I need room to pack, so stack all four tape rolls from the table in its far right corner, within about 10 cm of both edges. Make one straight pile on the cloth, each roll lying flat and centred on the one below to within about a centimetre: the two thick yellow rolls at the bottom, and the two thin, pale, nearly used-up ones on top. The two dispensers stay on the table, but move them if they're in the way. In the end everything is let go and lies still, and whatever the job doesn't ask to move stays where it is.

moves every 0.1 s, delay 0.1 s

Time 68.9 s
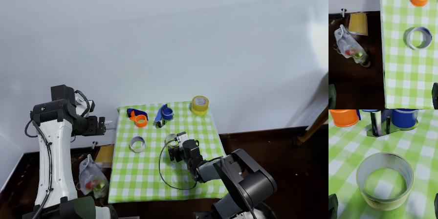C546 R509691368470546584593494536095 L423630349495592538600503505097

L501498498
L500497499
L500497499
L500497499
L500498499
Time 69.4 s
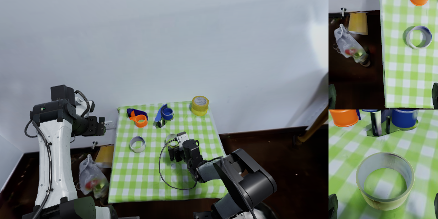C546 R509691368470546584593494536095 L423629348495592538600503505097

hold
hold
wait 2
R497507508
R495514517500501500500
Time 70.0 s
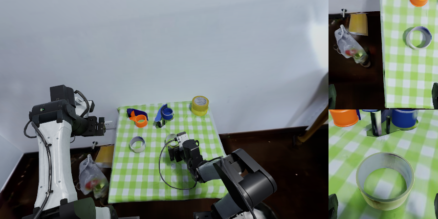C546 R509692368470546584593494536095 L423629348495592539600503505097

R492517525
R488507531504501502500
R488494531507501504500
R490490528508501504500
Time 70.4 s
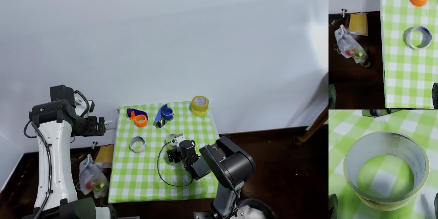C546 R507702371472552580593493536095 L423629348495592539600503505097

R492492524507501503500
R493495520505500503500
R494496518505500502500
R496493515505500502500
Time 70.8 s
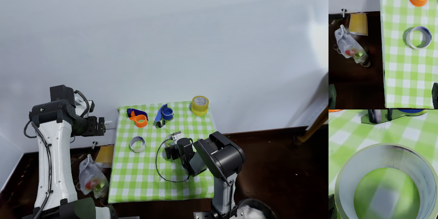C546 R505704376472550582593494536095 L423629348495592539600503505097

R495493514504500502500
R495493514504500502500
R494495516504500502500
R495497515503500502500
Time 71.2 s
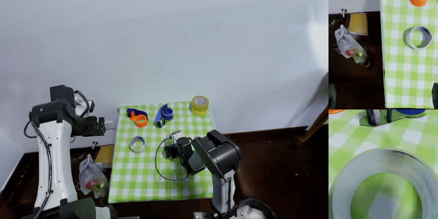C546 R504704378472549582593494536095 L423629348495592539600503505097

R496496512503500502500
R497493510504500502500
R497491508504500502500
R497491508503500502500
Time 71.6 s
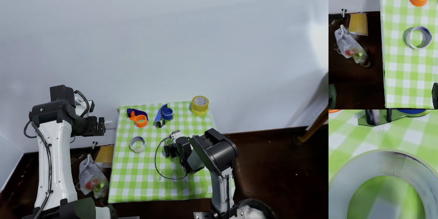C546 R504706380472549583593494535095 L423629348495592539600503505097

R498492508503500501495
R498492507503500501495
R498493506502500501494
R499496504502499501494
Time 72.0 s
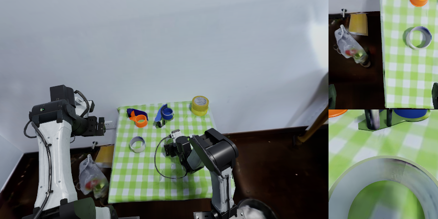C546 R503704381472547583593494535090 L423629348495592539600503505097

R499497502501499501494
R500498501501500500494
R499500500500499500494
R499500500500499500494
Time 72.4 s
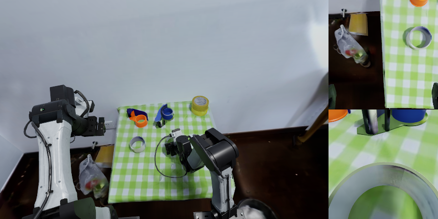C546 R504704382472546584594494535083 L423629348495592539600503505097

R499500500500500500494
R499500500500500500495
R500500500500500500507
hold
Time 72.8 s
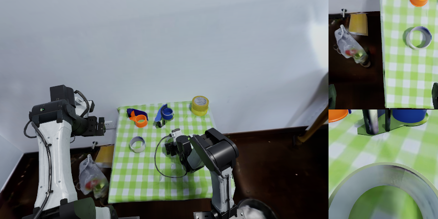C546 R504703382471546584594494535082 L423629348495592539600503505097

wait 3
R500496500
R500491500
R500483500
R500475499
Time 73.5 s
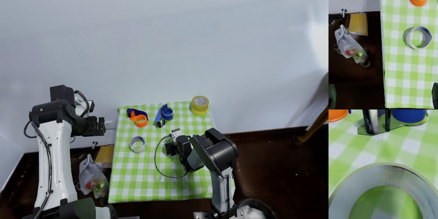C546 R504703382472547584594494535082 L423629348495592539600503505097

R499468500
R500466500
R509469508499502499500
R519470515497504498500
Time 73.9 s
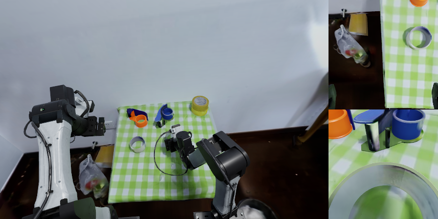C546 R503693383471544585594495535082 L423629348495592539600503505097

R526476523497506498500
R529480525497506498500
R527485524496505498500
R517491514496502498500
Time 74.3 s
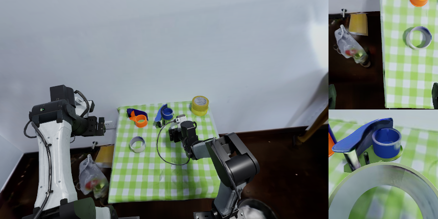C546 R511684393478544587596495527082 L423629348495592539600503505097

R517491515497501499500
R520491518497502499500
R523488525498503499500
R518492519498503499500
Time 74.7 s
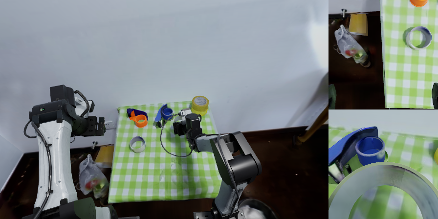C546 R518680400481544588597495523082 L423629348495592539600503505097

R517498518497502499500
R519501519495502499500
R523498527496503499500
R519497520497503499500
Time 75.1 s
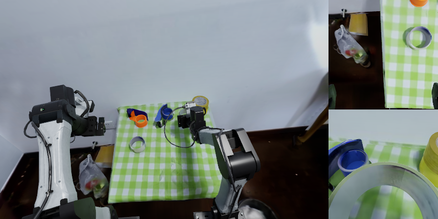C546 R524676408485544589598495519082 L423629348495592539600503505097

R518497519497503499500
R519500521496503499500
R523498528496503499500
R519499520497503499500
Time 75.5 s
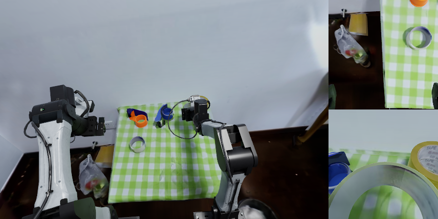C546 R531673417490544589599495514082 L423629348495592539600503505097

R519500519497503499500
R519502522496503499500
R522501530496504500500
R518502521497503500500
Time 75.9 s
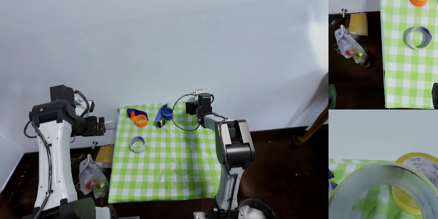C546 R538671426494544590599494509082 L423629348495592539600503505097

R519504520497504500500
R518507522496504500500
R519507529496504500500
R515507522497503500500
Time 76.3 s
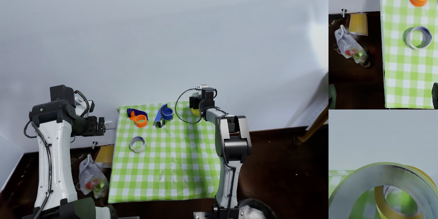C546 R544671436498544590600494505082 L423629348495592539600503505097

R515510516496503500500
R512512513496502500500
R509512514497502500500
R508512512497501500500
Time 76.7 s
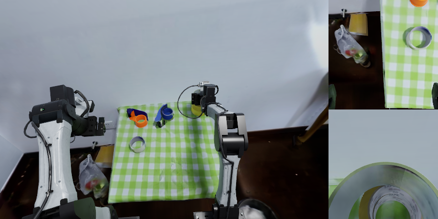C546 R548672443500544590600494502082 L423629348495592539600503505097

R507510510497501500500
R506507506
R504507505
R503509504
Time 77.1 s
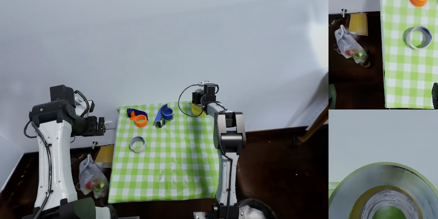C546 R550674446501545589600494501082 L423629348495592539600503505097

R502510506
R502512506
R503510505
R502507502
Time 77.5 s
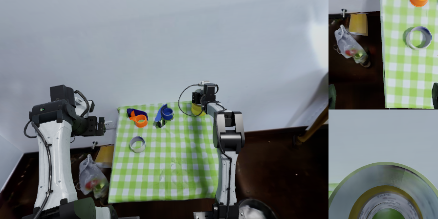C546 R550676448502545589600494501082 L423629348495592539600503505097

R502505500
R501503500
R501503500
R501503500
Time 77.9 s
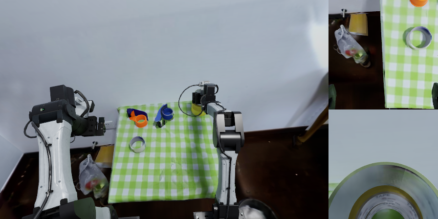C546 R550676448502545589600495501082 L423629348495592539600503505097

R501504500
R501504499
R500504499
hold
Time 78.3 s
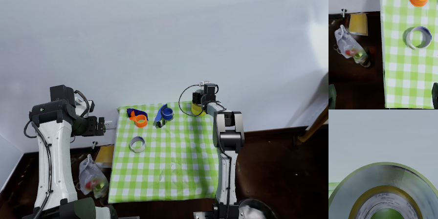C546 R551677448502546589600495501082 L423629348495592539600503505097

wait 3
R501504499
R501507499
R501508499
R502510499
R502511498
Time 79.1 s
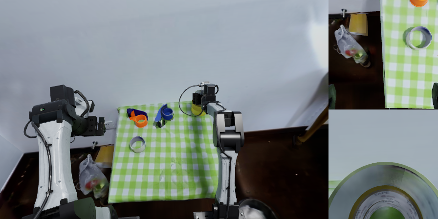C546 R551678448501547588600495501082 L423629348495592539600503505097

R501511498
R501512498
R500511498
R500508498
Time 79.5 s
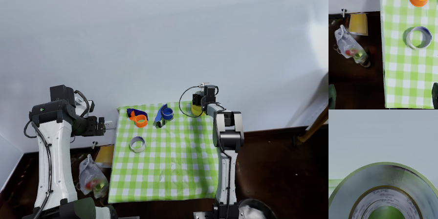C546 R551680448501547588600495501082 L423629348495592539600503505097

R500506498
R500505498
R500505498
R500505498
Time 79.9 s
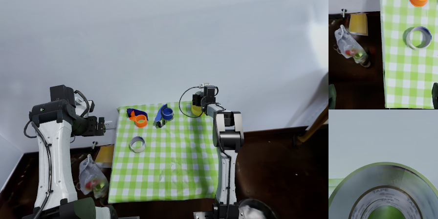C546 R551680448501547588600495501082 L423629348495592539600503505097

R500504498
hold
hold
hold
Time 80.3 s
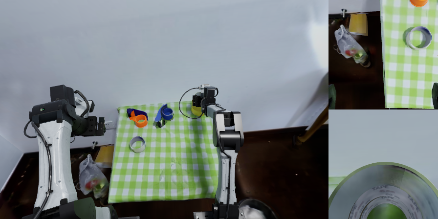C546 R551682448501547588600495501082 L423629348495592539600503505097

R500500500500500500516
R500500500500500500516
R500500500500500500510
hold
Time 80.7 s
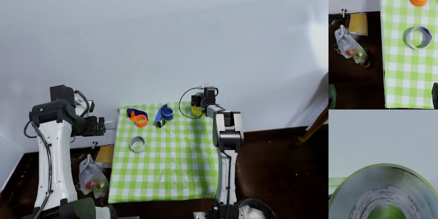C546 R551681448501546589600494501097 L423629348495592539600503505098

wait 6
R500498497
R500494494
R501487489
R501476487
R501461483
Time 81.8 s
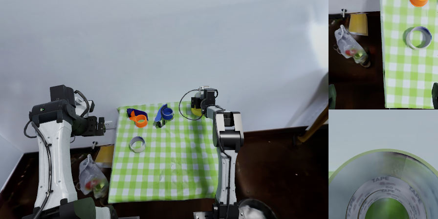C546 R551685446501549587600494502097 L423629348495592539600503505098

R501450480503500500500
R501444477504500500500
R501443475504500500500
R490457471502498500500
